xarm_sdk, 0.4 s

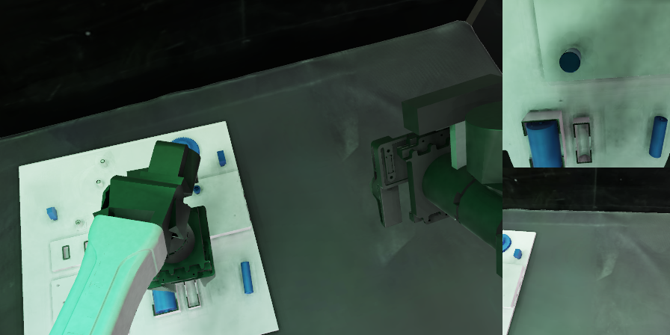R 340 -244 236, 76 1 -65, 2 -100 0, 73. L 340 52 75, 5 -3 -100, -14 -99 2, 42. Camera 182 -7 757, 41 -11 -91, -31 -95 -2
right.set_servo_cartesian([340.1, -243.8, 236.2, -179.9, -49.1, 0.8])
right.set_gripper_position(844)
left.set_servo_cartesian([340.4, 51.7, 75.1, 178.6, -3.2, -7.8])
left.set_gripper_position(480)

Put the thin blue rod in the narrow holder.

right.set_servo_cartesian([340.1, -243.8, 236.1, -179.9, -49.1, 0.8])
left.set_servo_cartesian([327.9, -0.6, 73.5, 179.3, -5.1, -8.8])
left.set_gripper_position(478)
